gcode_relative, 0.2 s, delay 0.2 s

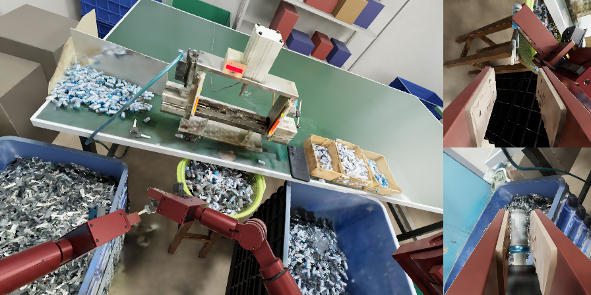R 594 -157 19, 78 51 -36, 11 -68 -72, 12. L 528 -75 61, 25 -77 -59, -13 -63 77, 27. Base. Head -34 56. Camera 349 -36 583, 44 -52 -74, -47 -83 31

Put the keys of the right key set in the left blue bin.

T1 G91 G1 X-2.6 Y3.2 Z4.5 A0.2 B-0.2 C0.2 S0.0
T2 G91 G1 X0.0 Y0.0 Z0.0 A0.0 B0.0 C0.0 S27.0
